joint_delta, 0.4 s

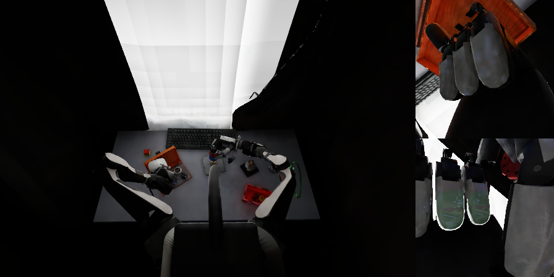R joints -45 -88 113 -44 64 46, 414 -5 128, -65 73 21, -74 -67 0, 21, tips 38 93 75, 40 49 82, 18 74 8, 34 71 -5, 48 69 -18. L joints 56 -54 30 -92 -87 105, 317 271 52, 24 -34 -91, 82 57 0, 35, tips 29 -99 89, 32 -41 96, 16 -73 20, 28 -76 2, 48 -71 -4. Camera -169 15 1170, 55 1 -83, 2 -100 0

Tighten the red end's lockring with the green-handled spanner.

R500500500500500500489t500500500i500500500 L512470522498485486496t500500500i500501500
